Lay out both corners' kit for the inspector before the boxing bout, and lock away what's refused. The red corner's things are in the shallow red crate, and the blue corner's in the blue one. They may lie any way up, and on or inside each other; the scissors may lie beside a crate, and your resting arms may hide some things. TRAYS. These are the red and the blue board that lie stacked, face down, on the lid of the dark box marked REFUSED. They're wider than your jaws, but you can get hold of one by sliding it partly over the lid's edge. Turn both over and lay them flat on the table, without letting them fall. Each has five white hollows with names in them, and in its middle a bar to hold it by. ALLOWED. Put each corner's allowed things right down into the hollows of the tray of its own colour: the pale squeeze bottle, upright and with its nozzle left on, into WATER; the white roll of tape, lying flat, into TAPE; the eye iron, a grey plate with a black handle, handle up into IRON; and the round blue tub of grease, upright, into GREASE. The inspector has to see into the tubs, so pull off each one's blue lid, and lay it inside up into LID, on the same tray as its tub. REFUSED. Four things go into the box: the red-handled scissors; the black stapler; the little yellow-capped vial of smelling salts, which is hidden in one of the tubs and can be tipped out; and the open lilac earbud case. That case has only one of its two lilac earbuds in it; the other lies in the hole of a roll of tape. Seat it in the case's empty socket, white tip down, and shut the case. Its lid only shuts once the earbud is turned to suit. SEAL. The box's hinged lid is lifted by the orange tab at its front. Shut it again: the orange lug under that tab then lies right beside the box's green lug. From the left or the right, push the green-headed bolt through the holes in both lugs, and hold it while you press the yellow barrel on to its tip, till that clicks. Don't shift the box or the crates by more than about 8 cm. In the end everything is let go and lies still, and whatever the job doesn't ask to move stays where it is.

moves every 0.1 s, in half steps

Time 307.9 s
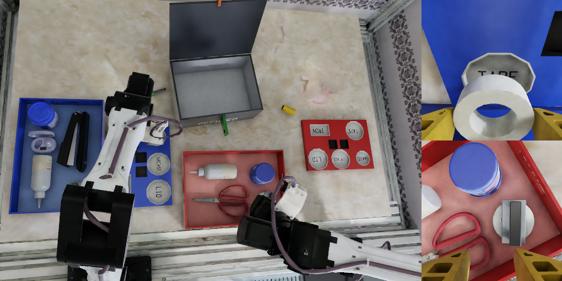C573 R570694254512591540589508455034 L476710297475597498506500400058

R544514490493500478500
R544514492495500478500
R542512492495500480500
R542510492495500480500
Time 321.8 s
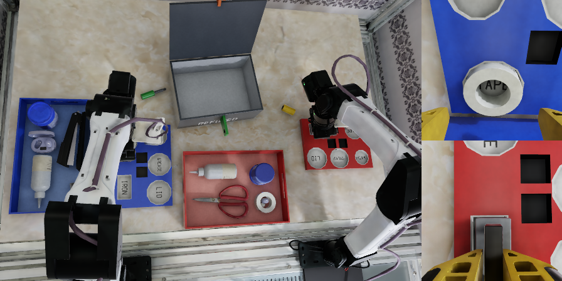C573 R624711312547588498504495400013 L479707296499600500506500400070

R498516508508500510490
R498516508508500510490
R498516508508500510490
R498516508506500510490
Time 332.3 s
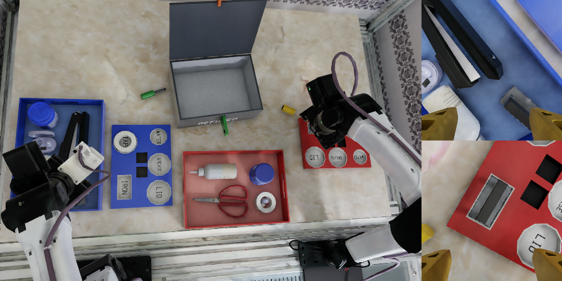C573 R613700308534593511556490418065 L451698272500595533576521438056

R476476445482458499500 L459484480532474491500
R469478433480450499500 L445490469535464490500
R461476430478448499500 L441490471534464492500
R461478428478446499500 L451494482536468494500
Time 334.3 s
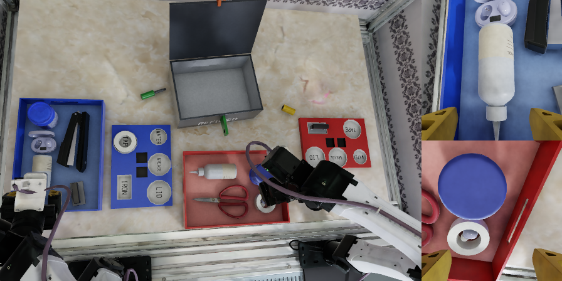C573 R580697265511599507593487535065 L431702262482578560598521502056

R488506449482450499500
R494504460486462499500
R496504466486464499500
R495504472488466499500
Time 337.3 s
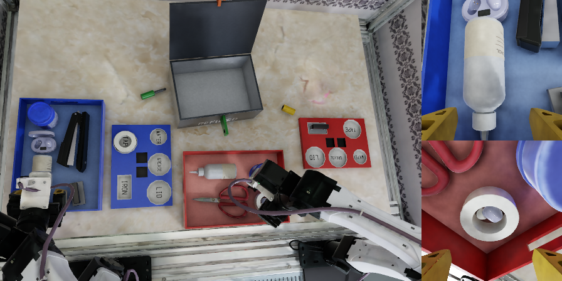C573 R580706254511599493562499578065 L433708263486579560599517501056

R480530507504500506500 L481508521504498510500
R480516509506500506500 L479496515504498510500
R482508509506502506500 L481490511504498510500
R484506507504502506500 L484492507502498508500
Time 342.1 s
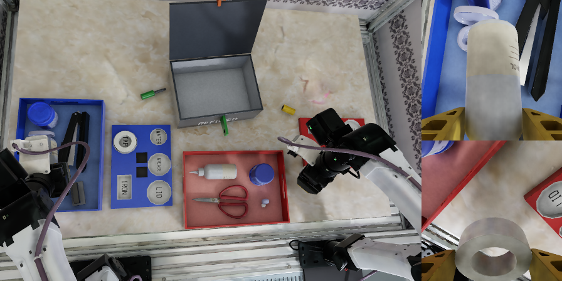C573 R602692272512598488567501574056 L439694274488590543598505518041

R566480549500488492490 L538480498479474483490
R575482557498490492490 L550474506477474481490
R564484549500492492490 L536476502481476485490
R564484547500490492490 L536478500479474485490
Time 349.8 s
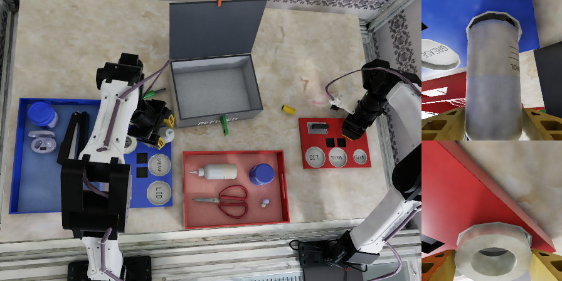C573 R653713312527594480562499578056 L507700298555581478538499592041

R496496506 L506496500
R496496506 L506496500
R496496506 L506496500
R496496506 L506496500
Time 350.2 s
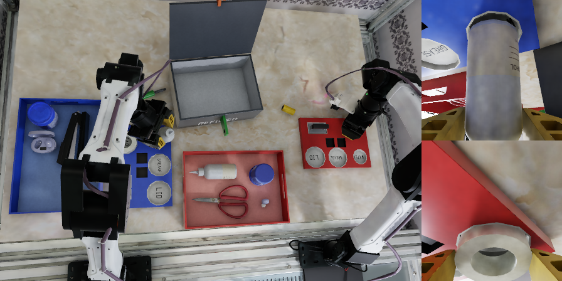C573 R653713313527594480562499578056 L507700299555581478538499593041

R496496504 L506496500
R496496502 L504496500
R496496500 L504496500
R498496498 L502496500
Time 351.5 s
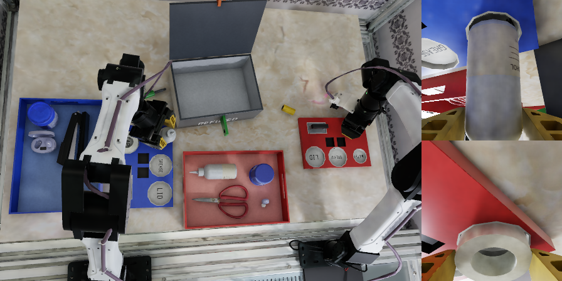C573 R653713313527594480562499578056 L508700298556580479537499593041

R502508500508500508490 L492506504495500486490
R502512500513500515490 L488508505491500478490
R500512500519500521490 L484508505487500471490
R500512502521498525490 L482514503481500469490
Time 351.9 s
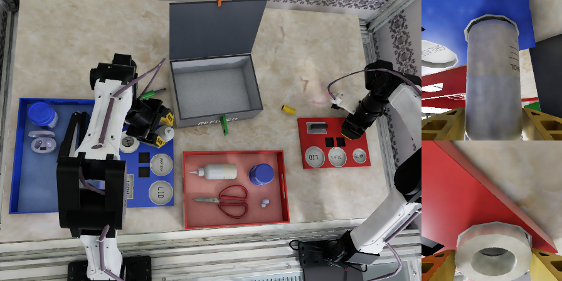C573 R652714313522596484563499577056 L506700300563575479536495593041

R500512504523498525490 L484512501479502469490
R498512504523496525490 L486508499479504467490
R500510504519496519490 L488506497483504475490
R500506504513496513490 L490504496487504481490
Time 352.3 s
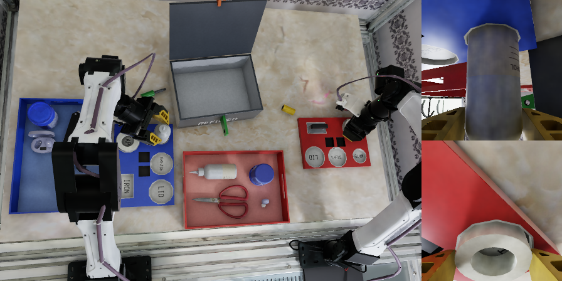C573 R653715313512599491564499577056 L504701301572565475536495593041

R500504504510496508490 L492504494488502489490
R500504504508496504490 L494504494488502491490
R500504504508496504490 L494506496486500493490
R500504504508496504490 L494506496486498495490
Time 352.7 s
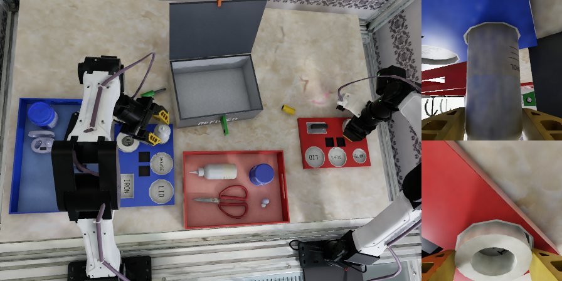C573 R653715313511599492564500577056 L504701301572564475538494592041

R500504504508496504490 L494508496486498495490
R500504504506496504490 L494506494488498495490
R500502504 L496504492490500498490
L498504490492502500490
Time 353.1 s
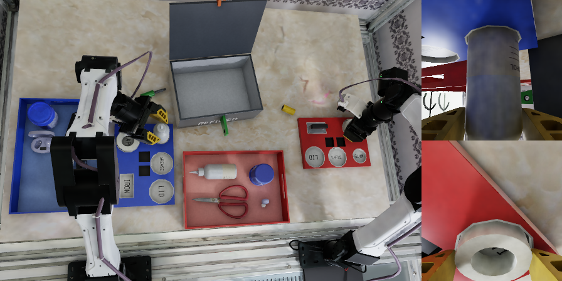C573 R653715313509599494562499578056 L504701301575561473536496593041

L498504492494502502490
L498504494
L498504494
L498504496
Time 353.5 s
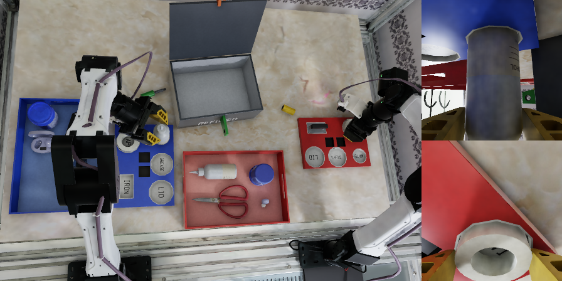C573 R653715313509599495562499579056 L504701300575560472537497593041

L498504496
L498504496
L498504496
L498504496
L496504498
L496504498
L498504498
L498504498
L498504498
R500500500500502498515 L498504498500500502521
R500500500500502498515 L498504498500500502521
R502500498500502498513 L498502500500500502519
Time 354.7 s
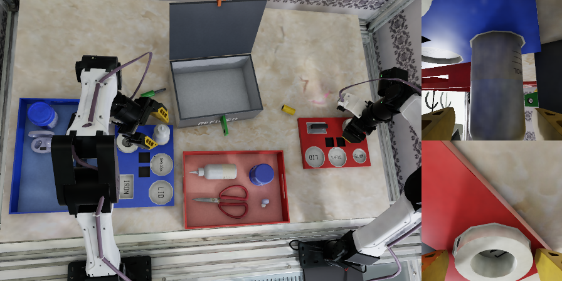C573 R653715313508600496562498579069 L503701300573562471538498593060

R502500496
R502500496 L504498502
R502498496 L504498502
R500478498 L504480502
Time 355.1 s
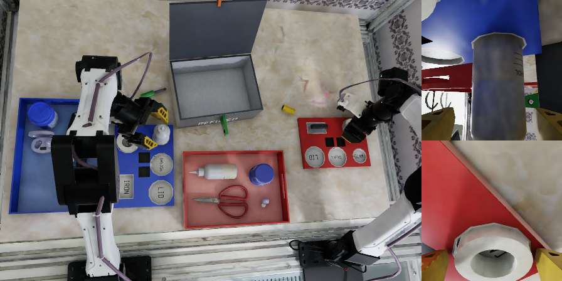C573 R653715313508600496562498578069 L503702300573562471538499593061

R496456498498500498500 L504462502
R482430491 L504452502
R469406487 L504444504
R467404486 L502446506506498496500
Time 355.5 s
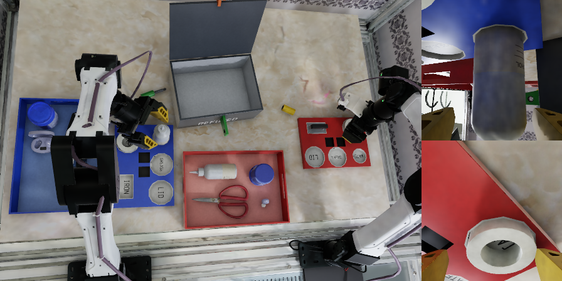C573 R650711312508599494563500578069 L503700300573562471538500593061

R451408478504500498509 L502450502
R439420467502500498509 L504454498
R428432457500502500505 L506454498
R442450457 L506454498
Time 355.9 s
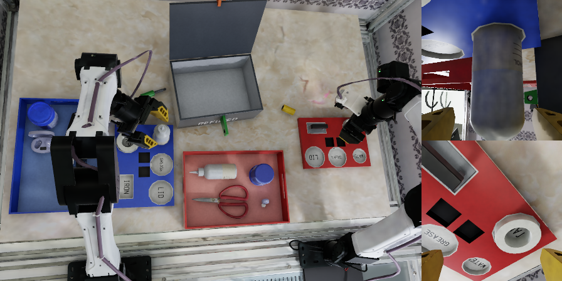C573 R641701310509600498562496579077 L503700300573562471538499593061

R440460451494502500500 L504454498
R436464451494504500500 L504456496
R425462443496504500500 L504462492
R438462455 L505470488494500496500
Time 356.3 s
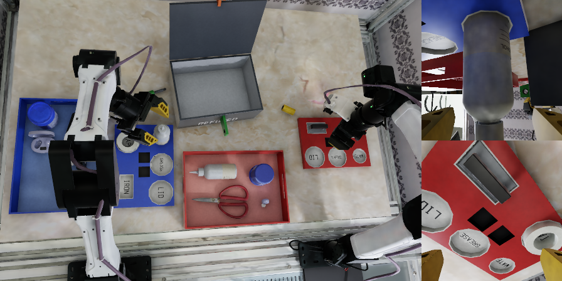C573 R632699305509600496562498579077 L503696302573563474537495593061

R442462455 L505480484490500498500
R440464453 L503490480488500497500
R428466445496504502500 L503492478486500499500
R440468453 L501492478486500499500
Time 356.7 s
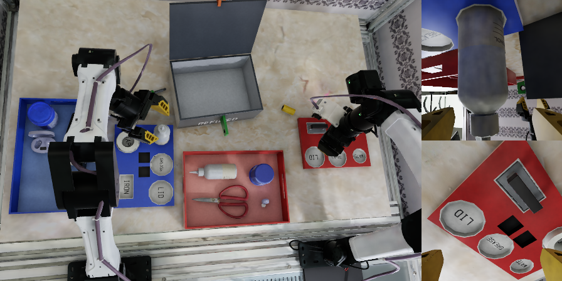C573 R620696300509600497561497579077 L503695303574563475537493593061

R440468453 L501492478486500499500
R440472451496506500500 L501492478486500499500
R431472443496506500500 L501492478486500499500
R442472451 L501494478486500499500
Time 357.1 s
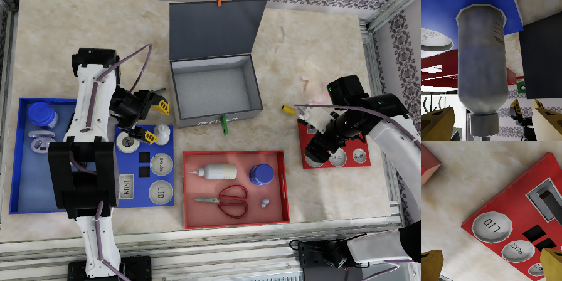C573 R609694295508600497561497579077 L503695303574563475537493593061

R444474451496506500500 L501494478486500499500
R442474451496508500500 L501494478486500499500
R432476445496506500500 L501492478486500499500
R444476451 L501492478486500499500
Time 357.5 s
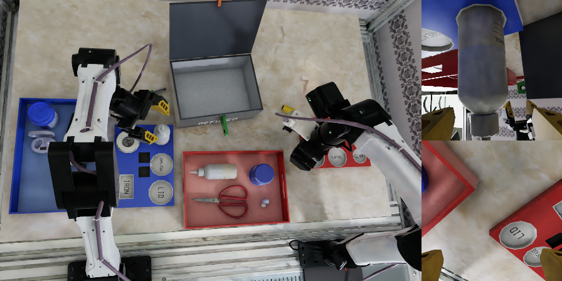C573 R598693289508600496561498579077 L503695303574563475537493593061

R448476452498506500500 L501494478486500499500
R446478452498508500500 L501492478486500499500
R436480447498508498500 L501492480486500499500
R448480456 L501492480488500499500
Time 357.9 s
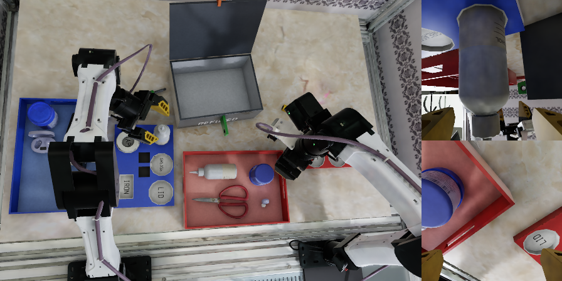C573 R587693283508600496561498579077 L503695302574563475537493593061

R454484460498506500500 L501492480488500499500
R459488466498506500500 L501492480488500499500
R457490468 L501490482488500499500
R457492470 L501490482488500499500
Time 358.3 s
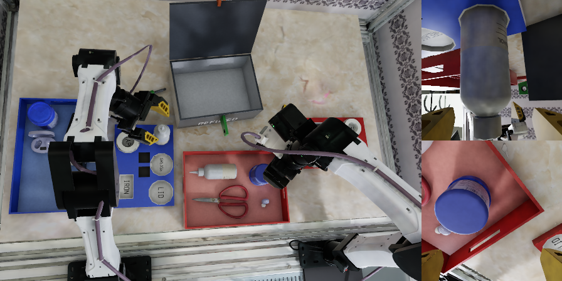C573 R581693279508600496563498578077 L503695302574563475537494593061

R465494478 L501490482488500499500
R473494487 L501490482488500499500
R478500491 L501490482488500499500
R480504495 L501490482488500499500
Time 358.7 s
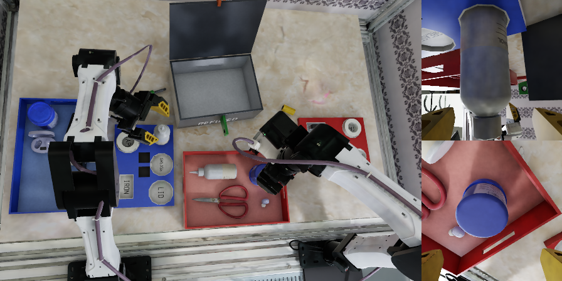C573 R576693275508600495563499577077 L503695302574563475537494593061

R482506497 L501490482488500499500
R482510497 L501490482488500499500
R480512497 L501490482488500499500
R484512495 L501490482488500499500
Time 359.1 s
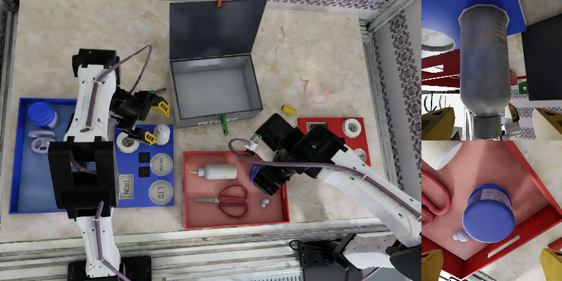C573 R574694275507600496564498577078 L503695302574563475537494593061

R490512496 L501490482488500499500
R494508498 L501490482488500499500
R496506498 L501490482488500499500
R498506498 L501490482488500499500
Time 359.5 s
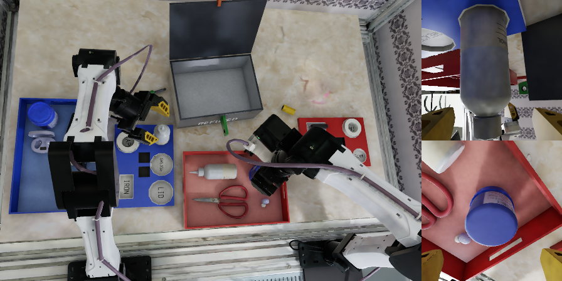C573 R574695275507600496564498577078 L503695302574563475537494593061

R498506498 L501490482488500499500
R498504498 L501490482488500499500
L501490482488500499500
L501490482488500499500
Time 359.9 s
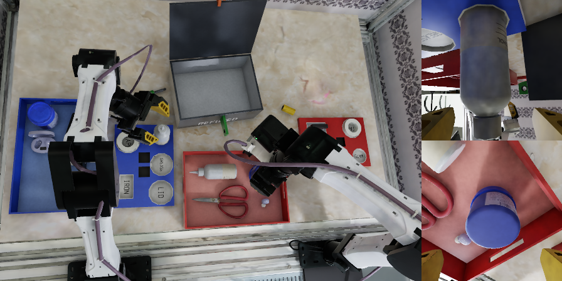C573 R573696274508600495564499577078 L503695302574563475537493593061

L501490482488500499500
L501490482488500499500
L501490482488500499500
L501490482488500499500
L501490482488500499500
L501490482488500499500
L501490482488498499500
R500516502502502500500 L501490482488498499500
R500532502 L501490482488500499500
R502536502 L503490482488500499500
R504544500 L501490482488500499500
R502544502 L501490482488498499500
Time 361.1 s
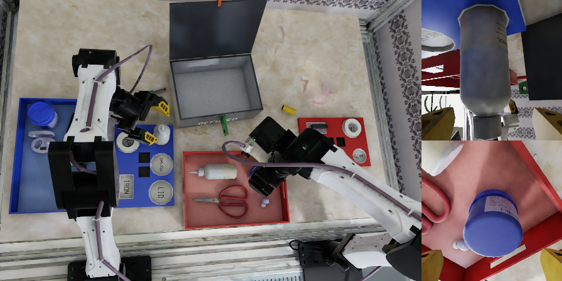C573 R573699274508600495564499577078 L503695302574563475537493593061

R502542502 L501490482488498499500
R502538502 L501490482488500499500
R502528502 L501490482488500499500
R502526502 L501490482488500499500
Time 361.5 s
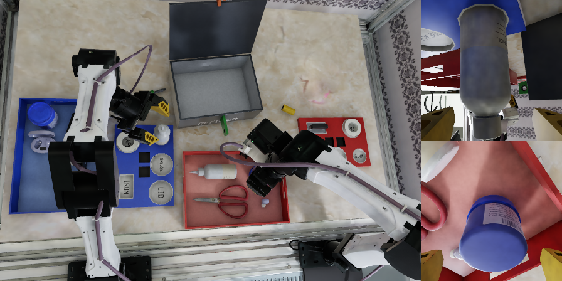C573 R573703274508600495564499577078 L504695302574562475537493593061

R504528500 L501490482488500499500
R506532498 L501490482488500499500
R506534498 L501490482488500499500
R504528498 L501490482488500499500
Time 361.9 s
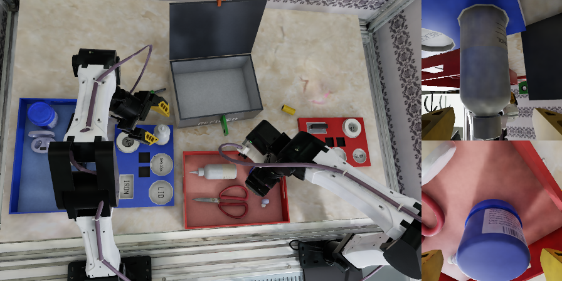C573 R573705274508600495564499577078 L504695302574562475537493593061

R504520500 L501490482488500499500
R504516500 L501490482488500499500
R506514498 L501490482488500499500
R506514498 L501490482488500499500
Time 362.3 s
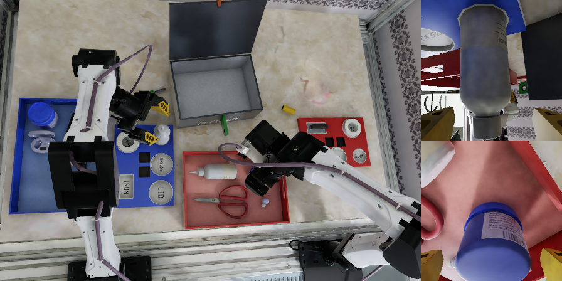C573 R573706275507600496564498577078 L504695302574562475537493593061

R506514496 L501490482488500499500
R506510498 L501490482488500499500
R504506500 L501490482488500499500
L501490482488500499500
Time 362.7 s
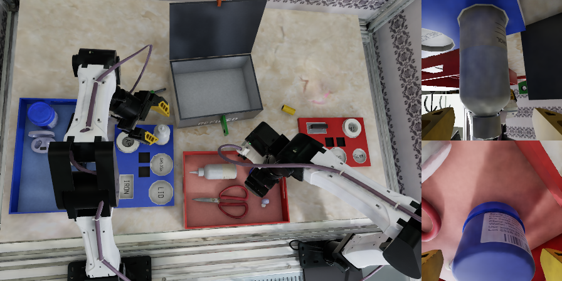C573 R574707274508600496564498577078 L504695302574563475537493593061

L501490482486500499500
L501492482486500499500
L501492480486500499500
L501494478484500499500
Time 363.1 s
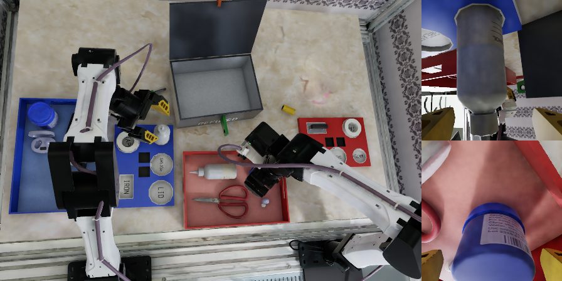C573 R573708274508600496564498577078 L503695303574563476537492592061

L501494476484500499500
R500500500500498498460 L503484476492502496500
R500500500500498498460 L503474478498504490500
R500500500500498498460 L507456476511506480500
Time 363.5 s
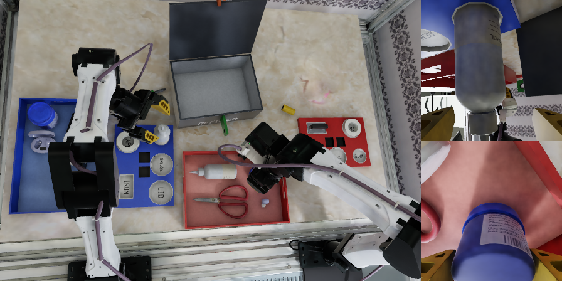C573 R574708274508600496564498577055 L504694303575562476538489592061

R500500500500500500460 L509440476519508475500
R500478500500500500460 L513428473527510469517
R500456500500500500460 L517426473532512467517
R502428500 L526432467530514465509
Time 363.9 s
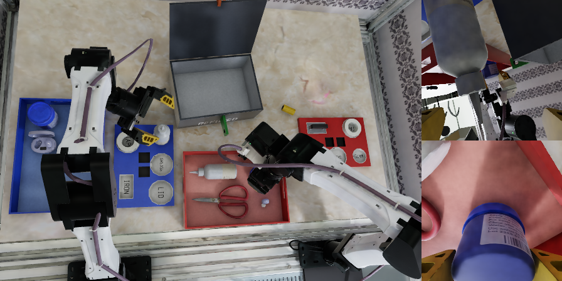C573 R574706274508600495564498577055 L506685303581556483540467585077

R500400500 L532436465530516465500
R498406500514500507490 L540438464530518465500
R500418496526500511490 L544436464532518465500
R498426490537500516490 L554436460532520465500
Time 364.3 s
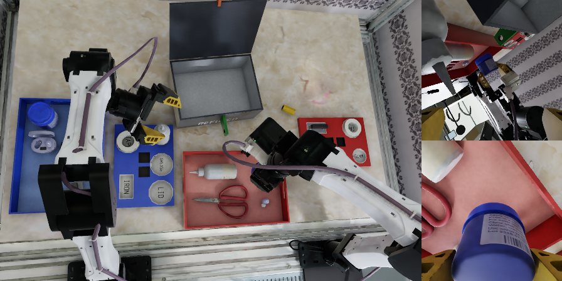C573 R573697274506600500564496577055 L510677302588546487540444572077

R492430490547502520490 L564436455532520465500
R480434499551502522490 L576442451527522469500
R469436511553504524490 L582448452523524471500
R469444517545506522490 L572460461521520477500
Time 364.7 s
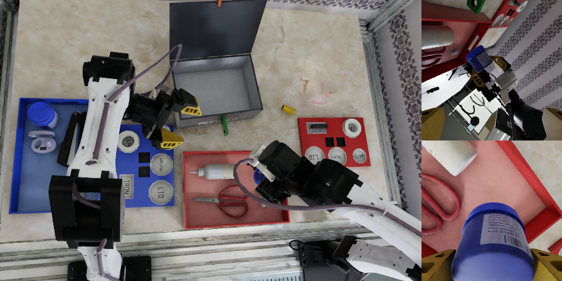C573 R572691270500599516563487577055 L519670297591538484540430559077

R469446519543508522490 L572478465513520481500
R469444519543508524490 L574492465507520486500
R467440517545506524490 L584500466505522488500
R473444519539506522490 L563504477504516490500
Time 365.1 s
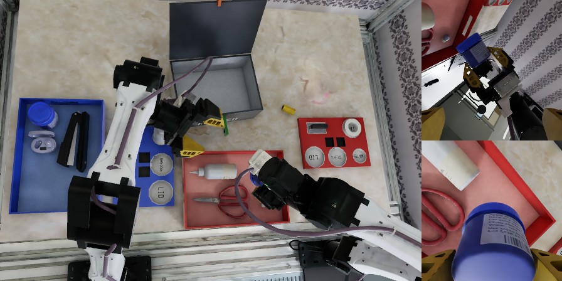C573 R568687269494595532564479574055 L533667289590532471543425551077

R469440521543506526490 L557522485496514494500
R467440521545508526490 L552538492490512496500
R465438516545506528490 L552548496486512497500
R457430518551506532490 L548552498486512499500
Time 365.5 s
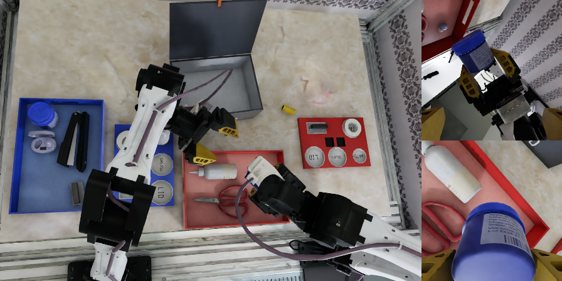C573 R565684268489589545565472571055 L540670285588530463546428552077

R459430522552508534490 L536546504490508500500
R463432522549508532490 L524532507492504498500
R465432526548510534490 L516524509
R465432530547510534490 L512520509
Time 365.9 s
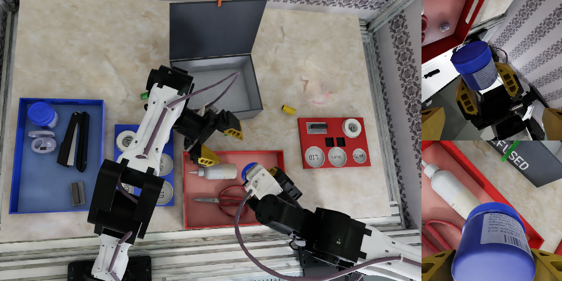C573 R561682268483579559566465566055 L543673285587529460548430553077

R467434529547510534490 L510518506
R471434527539510532490 L510516506
R473436529542508536490 L510516506
R473436529548508538490 L510518506
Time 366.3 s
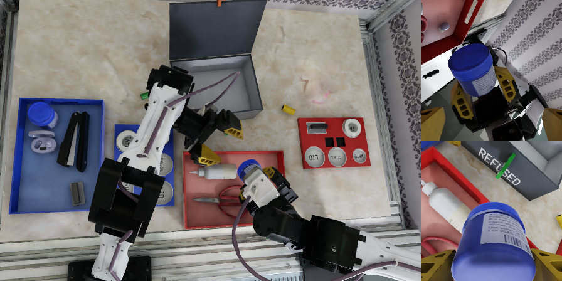C573 R559682269480570569569460561055 L543673285587528459547430553077

R475438527544508536490 L508516502
R473434527542506536490 L506510502
R473430529538506536490 L504502502
R479432525533506532490
